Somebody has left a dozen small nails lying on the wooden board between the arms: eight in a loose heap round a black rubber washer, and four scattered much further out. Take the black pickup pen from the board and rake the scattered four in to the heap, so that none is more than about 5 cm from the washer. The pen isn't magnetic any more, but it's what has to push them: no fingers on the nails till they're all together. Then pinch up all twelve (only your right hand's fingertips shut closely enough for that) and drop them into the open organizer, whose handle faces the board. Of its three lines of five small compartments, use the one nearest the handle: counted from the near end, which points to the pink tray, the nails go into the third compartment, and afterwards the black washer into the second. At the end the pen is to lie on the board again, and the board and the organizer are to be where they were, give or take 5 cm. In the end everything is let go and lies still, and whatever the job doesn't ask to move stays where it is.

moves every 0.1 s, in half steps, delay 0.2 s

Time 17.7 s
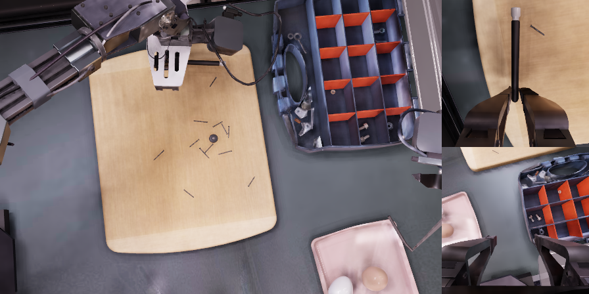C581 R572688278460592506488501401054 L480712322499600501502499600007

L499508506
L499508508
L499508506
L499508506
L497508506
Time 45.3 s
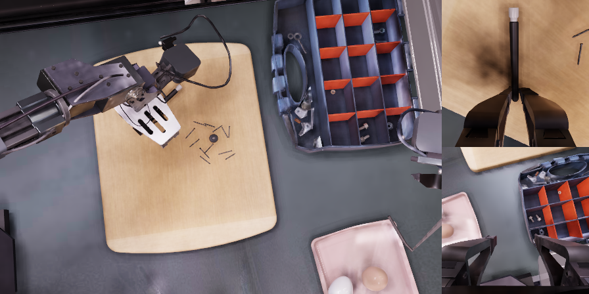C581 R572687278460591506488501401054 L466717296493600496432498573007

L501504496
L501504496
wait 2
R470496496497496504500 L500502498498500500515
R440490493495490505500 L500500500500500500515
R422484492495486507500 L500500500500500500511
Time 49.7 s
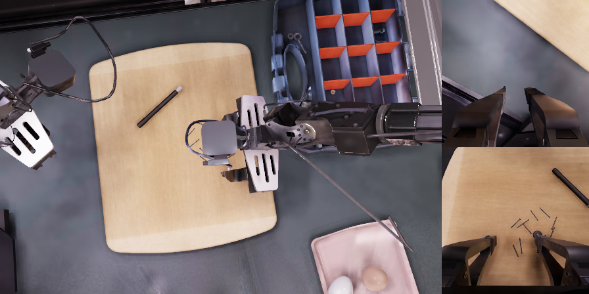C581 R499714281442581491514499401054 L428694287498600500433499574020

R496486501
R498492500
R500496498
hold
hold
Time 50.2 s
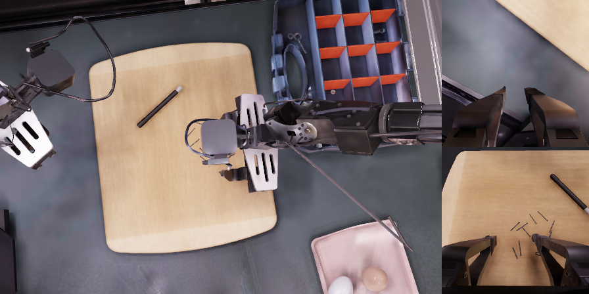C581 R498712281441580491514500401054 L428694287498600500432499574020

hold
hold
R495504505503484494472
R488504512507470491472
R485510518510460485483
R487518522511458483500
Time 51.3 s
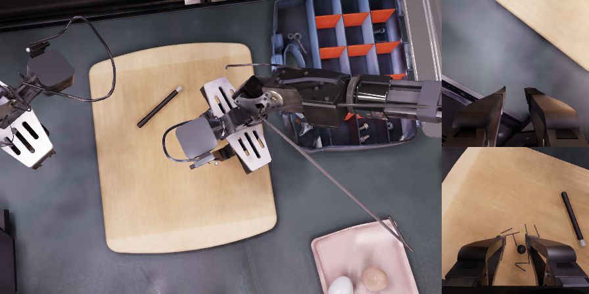C581 R493711285457587478554505416026 L428694287498600500432499574020

R487518518509458483500
R489518519509462483500
R491516517508466485500
R492514515506472487500
R492514513506474489500
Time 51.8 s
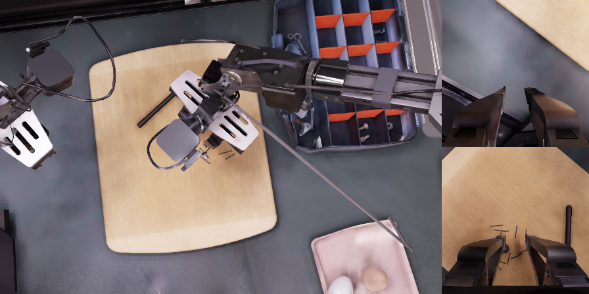C581 R489712289473593474578504437026 L428694287498600500432499574020

R494514513506474489500
R492512513506474489500
R497512508503482490500
R500512502501492494500
R502510500
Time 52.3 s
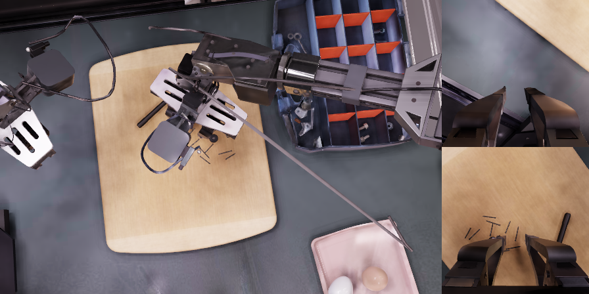C581 R487713292485595474588502453026 L428694287498600500432499574020

R500510500
R502510498
R502510498
R502508498
R502504500
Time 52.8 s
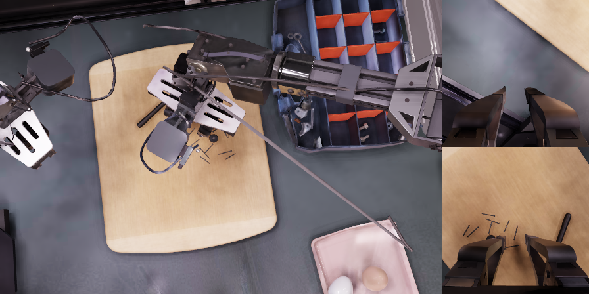C581 R487714292485596474589501454026 L428694287498600500432499574020

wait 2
R500504498
R500506498
R500508498
R500510500
R500510500
R502510500
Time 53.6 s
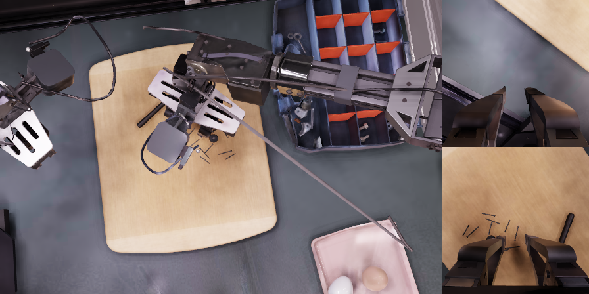C581 R487715292486596474589501454026 L428694287498600500432499574020

R502510500
R502512498
R505514497
R505516497
R507518497
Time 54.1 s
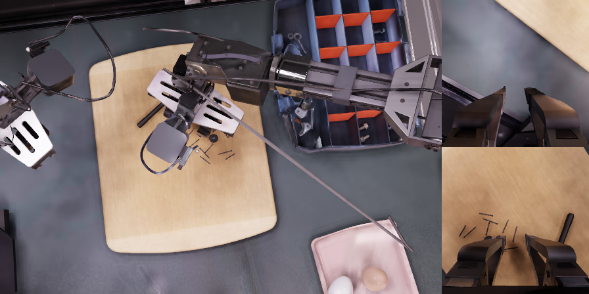C581 R487716292485596475589502454026 L428694287498600500432499574020

R507516495
R507518495
R507518495
R509518497
R509518495
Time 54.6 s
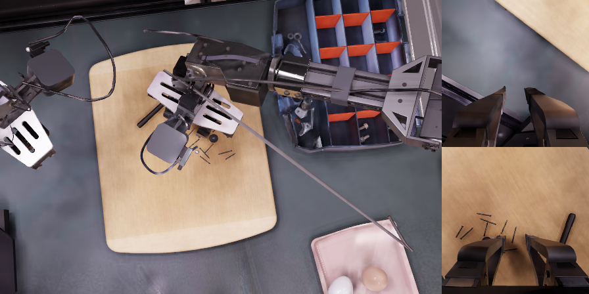C581 R486718292485596475589502454026 L428694287498600500432499574020

R500500500500500500500
hold
hold
hold
R500504500
R500506500
R500510500
R500510500
R500500500
hold
hold
hold
R500504500
R500506500
R500510500
R500500500
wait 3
R502504498
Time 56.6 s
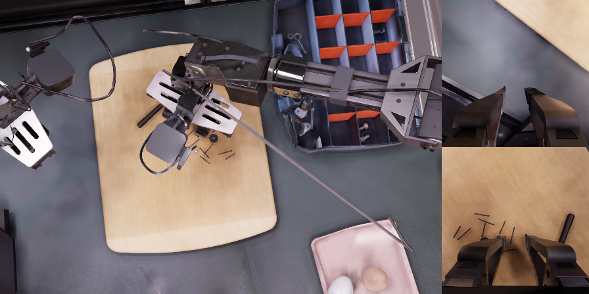C581 R486718292484596475589502455026 L428694287498600500432499574020

R509508497498500498500
R509506497496502497474
R509506497496502497474
R509508495498500498487
R507508495
R507506495
R507506497
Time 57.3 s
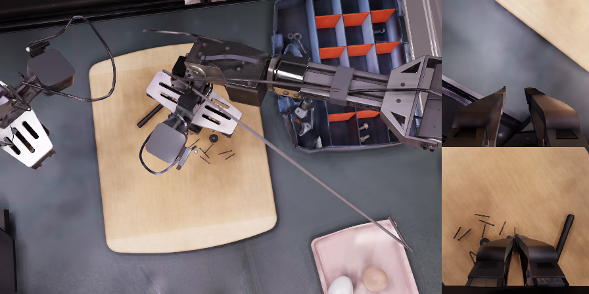C581 R486718292484595474589502454000 L428694287498600500432499574020

R509480497498508498500
R510452500499514496500
R532442513500516498500
R551434524502516502500
R543446527501514504500
R550458532501514504500
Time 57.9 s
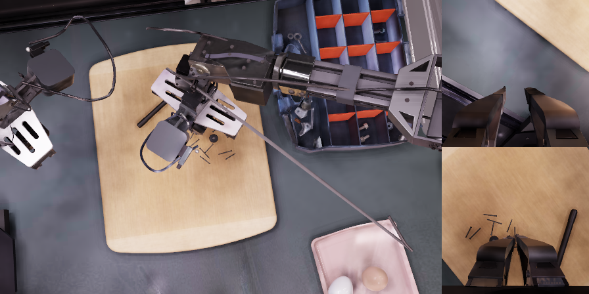C581 R491712292485596474586499448000 L428694287498600500432499574020

R562464534500514502500
R566460534499514504500
R570464535501514504500
R574466535501514504500
R570470533502514502500
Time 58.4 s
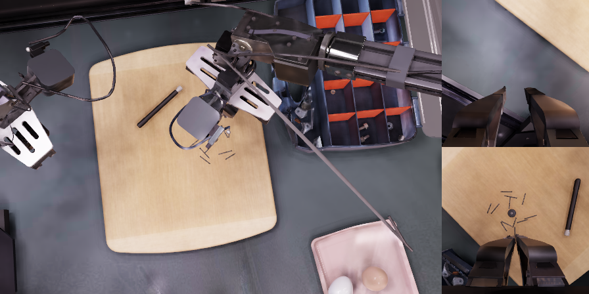C581 R504707299483596476580499440000 L428694287498600500432499574020

R572476533500514502500
R576484534500512502500
R574486533500512502500
R574488535502514502500
R576490534500514502500
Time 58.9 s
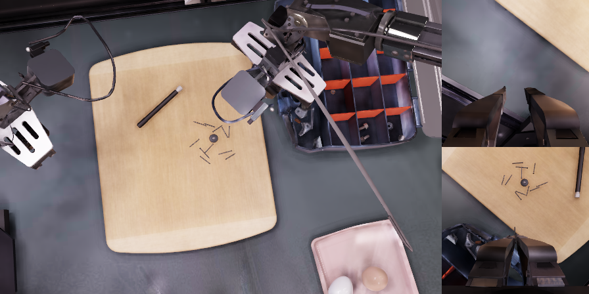C581 R519703306480596478574500432000 L428694287498600500432499574020

R574492531500512502500
R576494534500512502500
R572494531500512502500
R563496526500512500500
R550498520500510500500
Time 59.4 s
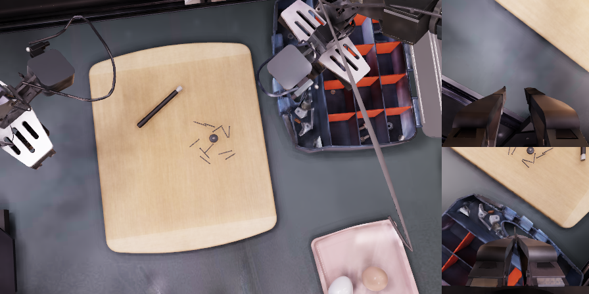C581 R535702314477595480567501426000 L428694287498600500432499574020

R540504514500506500500
R533510511500504500500
R527512508
R523510508500504500500
R519508505
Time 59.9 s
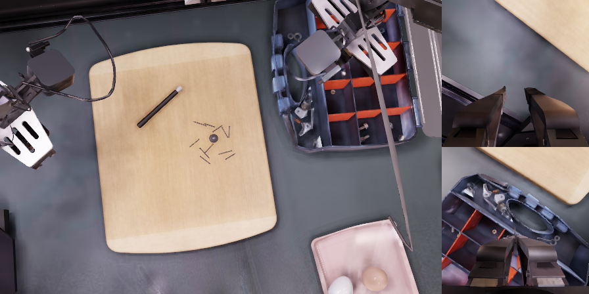C581 R543703317477595481564500423000 L428694287498600500432499574020

R519508505500504500500
R518508505
R518508505500504502500
R516506502
R510504501
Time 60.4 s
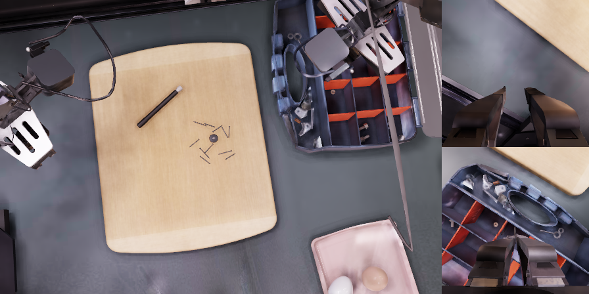C581 R546705319476595482562501422000 L428694287498600500432499574020

R506502499
R504502499
R504500499
R504502499
R504500499
hold
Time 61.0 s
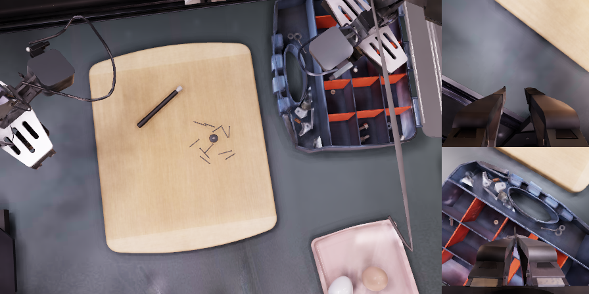C581 R547705319475595482562501421000 L428694287498600500432499574020

hold
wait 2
R502522500
R500540500
R500536500498500498514
R502526498498500498512
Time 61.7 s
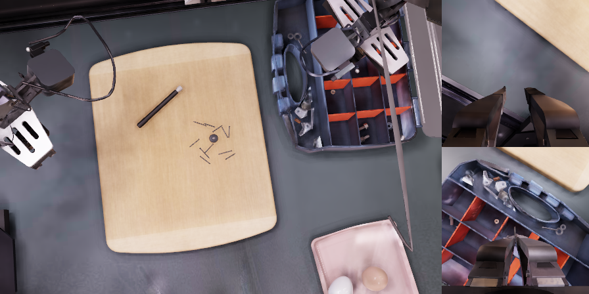C581 R548707319474595483562503421000 L428694287498600500432499574020

R502514498498500498508
R500512498
R500510498
R501510496
R499466496498498498500
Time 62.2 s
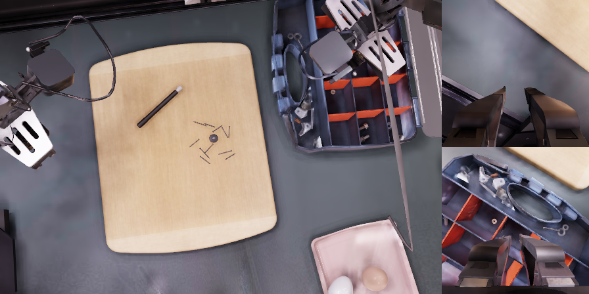C581 R548709319475595483561502421011 L428694287498600500432499574020

R495420495498494498500
R466422483502492500500
R440444469504492503500
R435468462503492505500
R431482459503492505500
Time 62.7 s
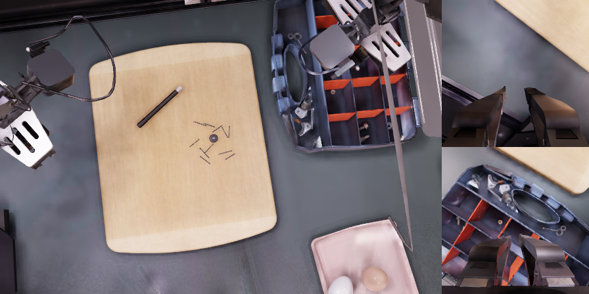C581 R545701316478595480563499422011 L428694287498600500432499574020

R427492459502494502500
R422498454502494502500
R444496469502494502500
R444494471504494503500
R436496466
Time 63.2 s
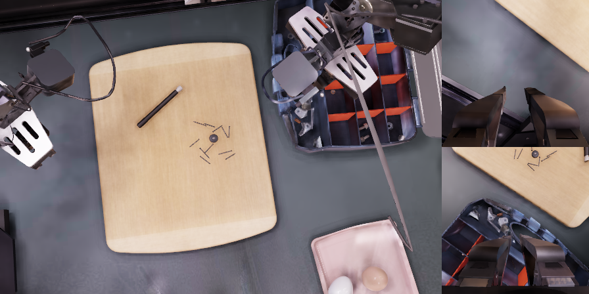C581 R532700307478595479567499426011 L428694287498600500432499574020

R424496454502494502500
R443496465502494502500
R442494467502494502500
R435494464502496502500
R424496454502494502500
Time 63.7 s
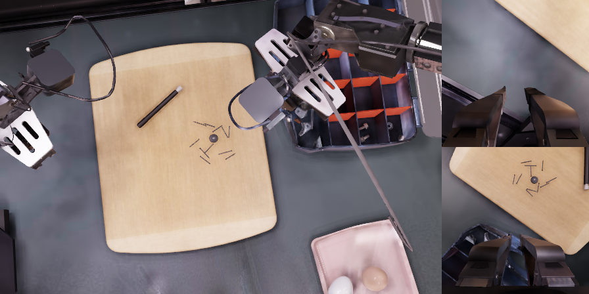C581 R521701300479596479569499427011 L428694287498600500432499574020

R443494461502494502500
R445492465501494504500
R435492464501494504500
R424494454501494504500
R445492461502494502500
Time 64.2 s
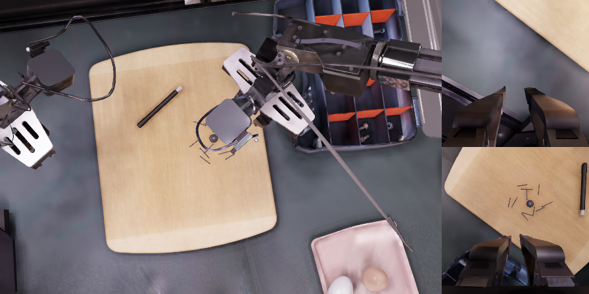C581 R509703293480596479571499429011 L428694287498600500432499574020

R445496461502494502500
R435500460503494505500
R437500460503494505500
R454518467501496504500
R472530484
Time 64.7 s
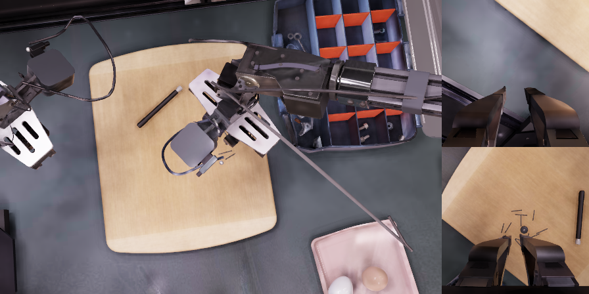C581 R498705285481596478573499432011 L428694287498600500432499574020

R481534493
R485530494
R491518493
R495514491
R495512491
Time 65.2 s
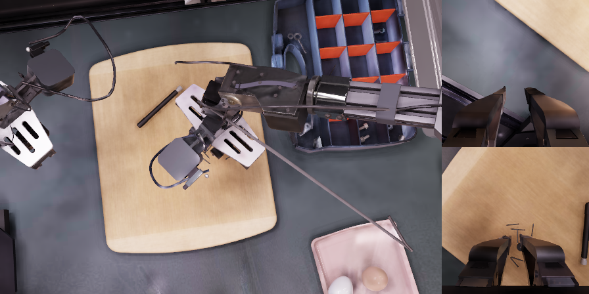C581 R495713284480596479573500432011 L428694287498600500432499574020

R495512493
R495506493
R495504491
R495506493
R495510491
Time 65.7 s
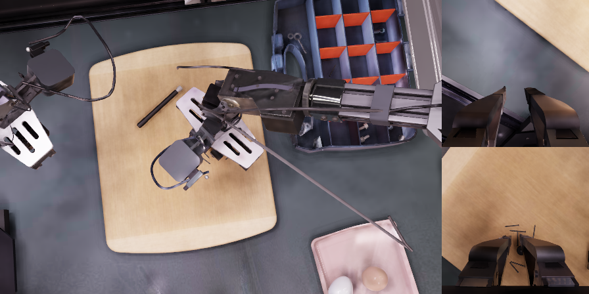C581 R495717284480596479573500432011 L428694287498600500432499574020

R495508493
R497506493
R499506492
R501506492
R501506492
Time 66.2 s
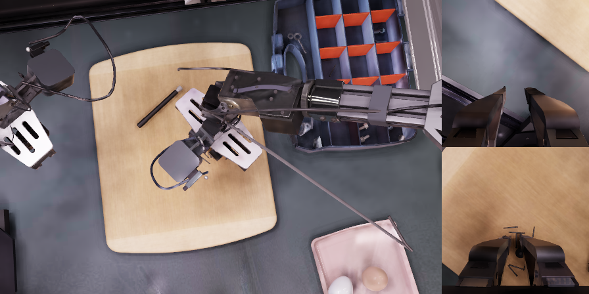C581 R494717284479595479573501432011 L428694287498600500432499574020

R501506492
R501506492
R501506492
R501504492
R501506492
R501506492500498500489
R501506492500498500489
R503506492
R503506490
R503506490
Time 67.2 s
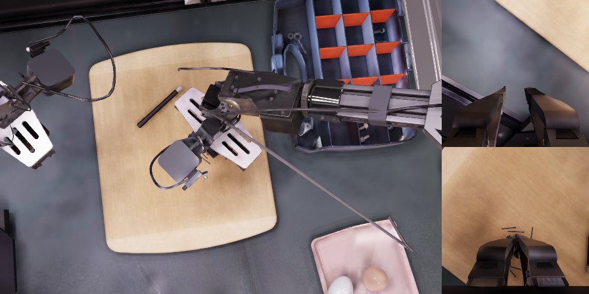C581 R493717284478595479573502432000 L428694287498600500432499574020

R505506491
R507476493500500498500
R507444495500504498500
R529438508
R542432529501506504500
R545440535501506506500
R551448548503506507500
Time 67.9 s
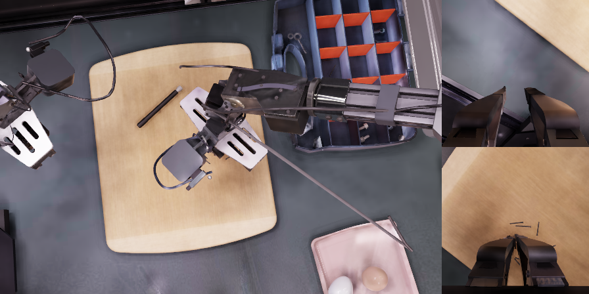C581 R499713284481596478572498431000 L428694287498600500432499574020

R556450547503506507500
R558452547501506506500
R539460534501504504500
R541468535501504504500
R551470538501504504500
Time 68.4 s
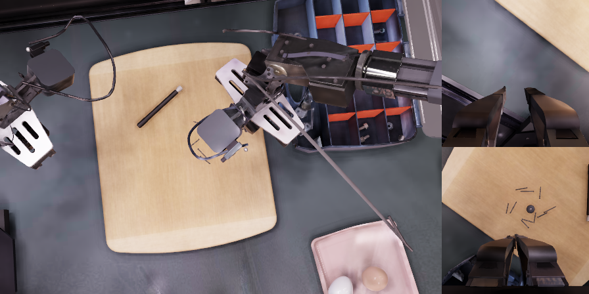C581 R511707294480596480568499427000 L428694287498600500432499574020

R560468545501506504500
R543472537501506504500
R543478535501504504500
R553482536501504504500
R562482546501506504500
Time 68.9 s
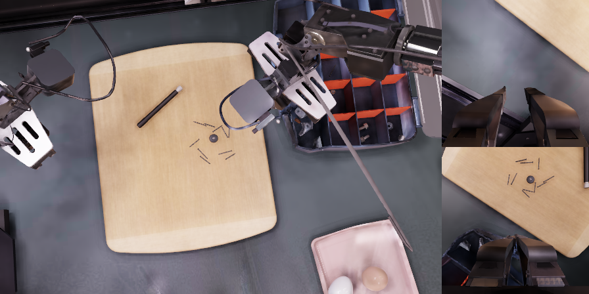C581 R522704301479596480566499425000 L428694287498600500432499574020

R547484537501506504500
R545484535501504504500
R549484536502502502500
R553484538504504503500
R549488536502506502500
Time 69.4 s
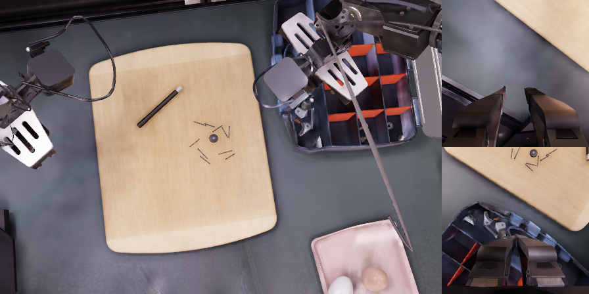C581 R534703309478596480565499424000 L428694287498600500432499574020

R538494528
R529500523
R524502518502502502500
R518500513
R514498512
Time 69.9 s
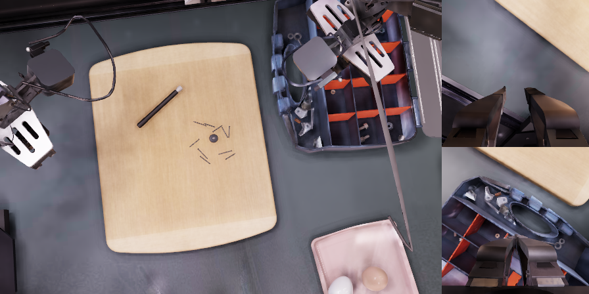C581 R543704315478596481563499422000 L428694287498600500432499574020

R512498512
R510496512502502502500
R510496512
R511498510
R505496505
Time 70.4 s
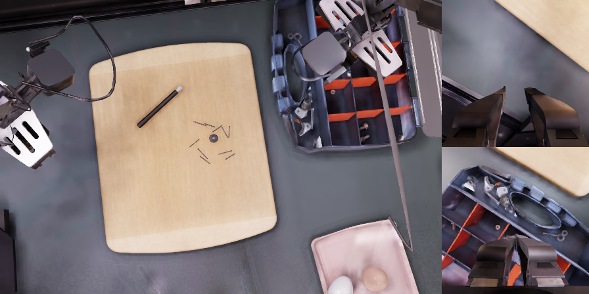C581 R546706317477596481562499421000 L428694287498600500432499574020

R501494504
R498492502
R500492502
R500492502
R500492502
R498492502
R500496500
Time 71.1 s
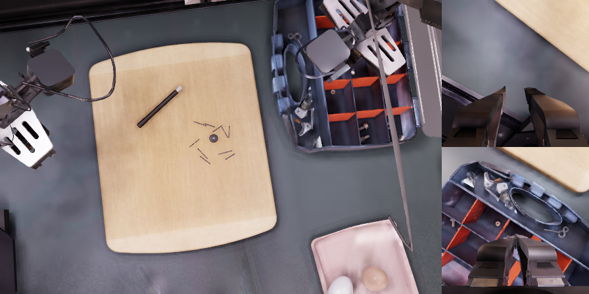C581 R547706318477595481562500421000 L428694287498600500432499574020

hold
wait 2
R500518500
R500540500
R500536500500502500514
R502524498498502498512
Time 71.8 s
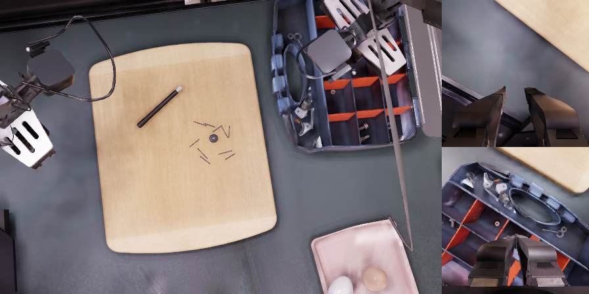C581 R547707318475595483562502421000 L428694287498600500432499574020

R502514500498502498508
R502512498
R502512498
R503512496
R499466496498498498500
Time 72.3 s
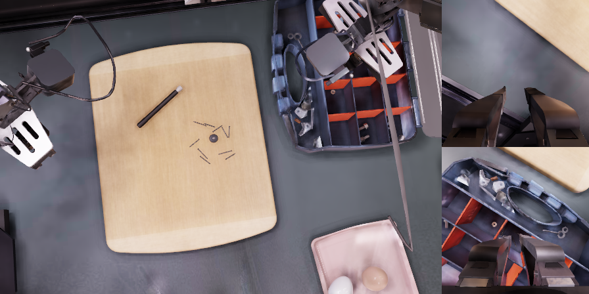C581 R547709318475595483561502421011 L428694287498600500432499574020

R495420495
R466422487502496502500
R437446474503496505500
R428470467504494503500
R424482464504494503500
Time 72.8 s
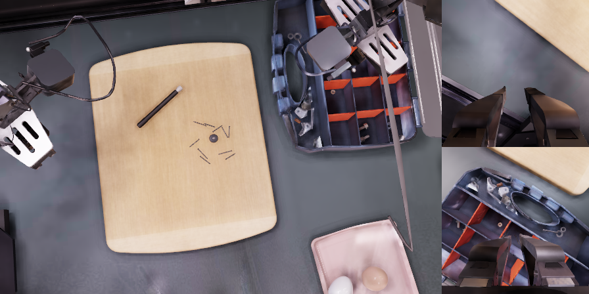C581 R544701316477595481561499421011 L428694287498600500432499574020

R424492464502494502500
R419496462502494502500
R441494475
R439494473
R430496469
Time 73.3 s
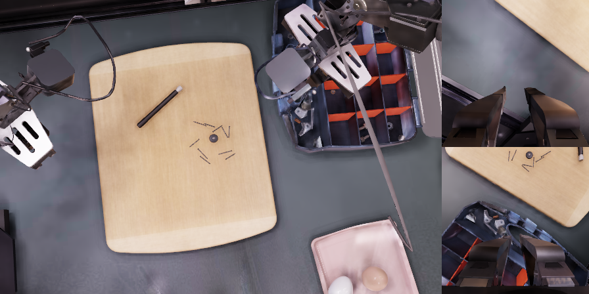C581 R530700308478595480564499423011 L428694287498600500432499574020

R419496460504496503500
R438492468503494505500
R438492470503496505500
R429494471
R417494461503496505500
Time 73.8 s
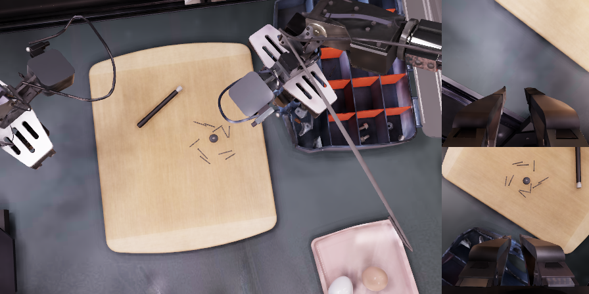C581 R519701302478596480565499424011 L428694287498600500432499574020

R438492468501494504500
R440490469502494502500
R432492468
R417490457
R439488465503496505500
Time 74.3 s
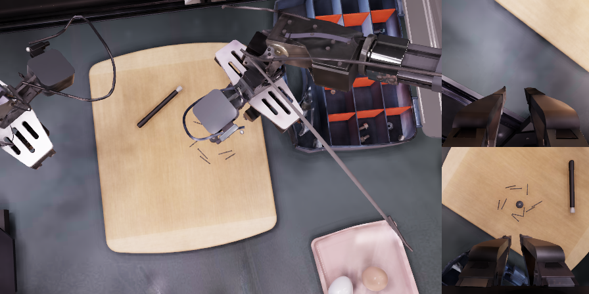C581 R506703296479596480565499424011 L428694287498600500432499574020

R439492465503494505500
R430498465501496504500
R432498466501496506500
R452514471501496506500
R470528483
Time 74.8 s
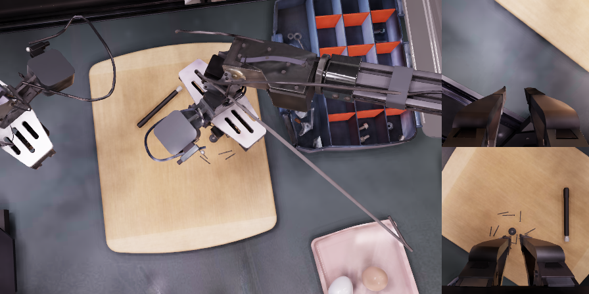C581 R493706289480596480567499426011 L428694287498600500432499574020

R477530492
R483526493
R489514492
R491510491
R493512491
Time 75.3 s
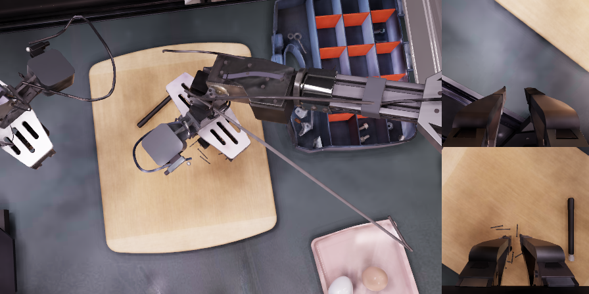C581 R490713288479596480567500426011 L428694287498600500432499574020

R493510491
R493504491
R493502491
R493504491
R493506491
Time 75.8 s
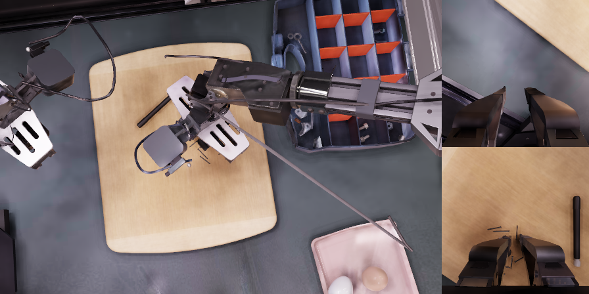C581 R490717288478596480567500426011 L428694287498600500432499574020

R495506491
R495504491
R497504491
R499504492
R500504490
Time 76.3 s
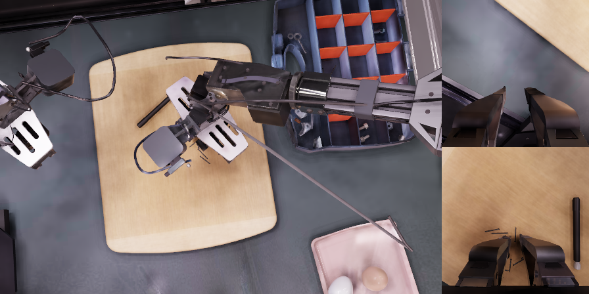C581 R489717288477595480567501426011 L428694287498600500432499574020

R500506490
R499506492
R500506490
R500506490
R500506490502498498489
R499504492502498500489
R502506488
R504506488
R502506488
R502504488
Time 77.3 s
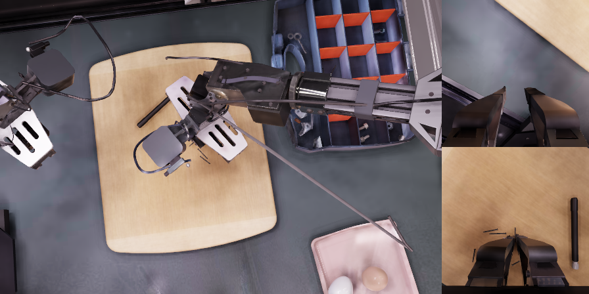C581 R488717288476595481567502425000 L428694287498600500432499574020

R504476488500504498500
R503450490500512498500
R528440502500514498500
R542430518503514505500
R533436521503512507500
R540446532503512507500
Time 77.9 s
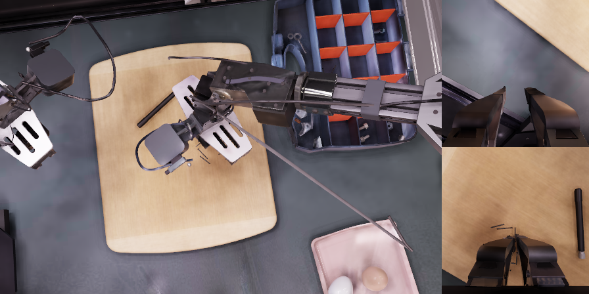C581 R494714288479596482561498421000 L428694287498600500432499574020

R551452540503514507500
R558452543503514507500
R560452543503514507500
R563456542503514507500
R561458539503514507500
